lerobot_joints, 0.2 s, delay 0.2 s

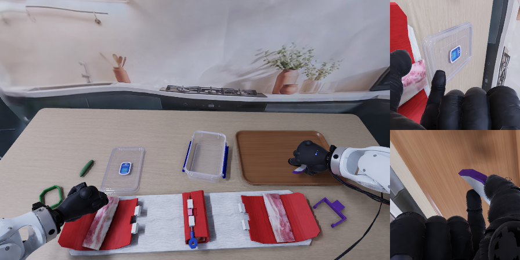R joints -45 -21 16 -77 -68 -19 -15, 497 -385 68, -3 -2 -100, -89 -45 3, 16, tips 8 -147 194, 1 -170 187, -10 -146 111, 0 -145 100, 18 -139 91. L joints 52 -8 1 -107 101 21 10, 390 319 74, 39 15 -91, 64 -75 16, 42, tips 10 123 206, 12 172 198, -2 137 116, 12 137 103, 26 136 94. Camera 84 -9 698, 69 0 -72, -1 -100 0
{"right_j1.pos": -44.7, "right_j2.pos": -20.9, "right_j3.pos": 16.2, "right_j4.pos": -76.8, "right_j5.pos": -67.5, "right_j6.pos": -19.2, "right_j7.pos": -15.4, "right_grip.pos": 17, "right_thumb_x.pos": 8.5, "right_thumb_y.pos": -147.3, "right_thumb_z.pos": 193.7, "right_index_x.pos": 0.9, "right_index_y.pos": -170.0, "right_index_z.pos": 186.6, "right_middle_x.pos": -10.1, "right_middle_y.pos": -145.5, "right_middle_z.pos": 111.1, "right_ring_x.pos": 0.2, "right_ring_y.pos": -145.3, "right_ring_z.pos": 99.9, "right_little_x.pos": 17.8, "right_little_y.pos": -139.3, "right_little_z.pos": 90.8, "left_j1.pos": 51.7, "left_j2.pos": -7.8, "left_j3.pos": 0.5, "left_j4.pos": -106.6, "left_j5.pos": 100.6, "left_j6.pos": 21.5, "left_j7.pos": 9.5, "left_grip.pos": 43, "left_thumb_x.pos": 10.5, "left_thumb_y.pos": 122.9, "left_thumb_z.pos": 205.9, "left_index_x.pos": 11.9, "left_index_y.pos": 171.8, "left_index_z.pos": 198.1, "left_middle_x.pos": -1.8, "left_middle_y.pos": 136.9, "left_middle_z.pos": 115.7, "left_ring_x.pos": 12.1, "left_ring_y.pos": 137.2, "left_ring_z.pos": 102.9, "left_little_x.pos": 26.3, "left_little_y.pos": 135.8, "left_little_z.pos": 93.9}

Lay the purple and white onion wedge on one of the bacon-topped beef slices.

{"right_j1.pos": -44.5, "right_j2.pos": -18.6, "right_j3.pos": 14.9, "right_j4.pos": -79.2, "right_j5.pos": -75.2, "right_j6.pos": -22.8, "right_j7.pos": -23.8, "right_grip.pos": 10, "right_thumb_x.pos": 8.2, "right_thumb_y.pos": -147.0, "right_thumb_z.pos": 193.8, "right_index_x.pos": 0.7, "right_index_y.pos": -170.4, "right_index_z.pos": 186.9, "right_middle_x.pos": -10.1, "right_middle_y.pos": -145.5, "right_middle_z.pos": 111.1, "right_ring_x.pos": 0.2, "right_ring_y.pos": -145.3, "right_ring_z.pos": 99.9, "right_little_x.pos": 17.8, "right_little_y.pos": -139.2, "right_little_z.pos": 90.8, "left_j1.pos": 52.8, "left_j2.pos": -11.5, "left_j3.pos": -1.5, "left_j4.pos": -107.5, "left_j5.pos": 89.3, "left_j6.pos": 26.4, "left_j7.pos": -1.8, "left_grip.pos": 41, "left_thumb_x.pos": 10.5, "left_thumb_y.pos": 122.9, "left_thumb_z.pos": 205.9, "left_index_x.pos": 11.4, "left_index_y.pos": 172.6, "left_index_z.pos": 198.6, "left_middle_x.pos": -1.8, "left_middle_y.pos": 136.9, "left_middle_z.pos": 115.7, "left_ring_x.pos": 12.1, "left_ring_y.pos": 137.2, "left_ring_z.pos": 102.9, "left_little_x.pos": 26.2, "left_little_y.pos": 135.8, "left_little_z.pos": 93.9}
